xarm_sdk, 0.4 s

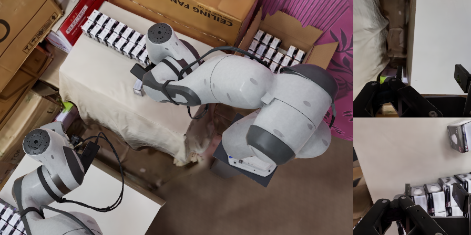R 370 -350 147, -2 1 -100, 99 -16 -2, 60. L 478 67 176, -1 3 -100, -8 100 4, 73. Camera 124 -16 1362, 11 -18 -98, -86 -51 0
right.set_servo_cartesian([369.8, -350.3, 147.4, -178.6, -0.6, 80.8])
right.set_gripper_position(584)
left.set_servo_cartesian([477.6, 66.6, 175.8, 178.0, -0.3, -175.3])
left.set_gripper_position(704)

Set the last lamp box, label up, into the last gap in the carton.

right.set_servo_cartesian([419.4, -316.4, 134.9, -179.3, 4.3, 91.8])
right.set_gripper_position(586)
left.set_servo_cartesian([477.4, 66.5, 175.6, 178.0, -0.2, -175.2])
left.set_gripper_position(695)
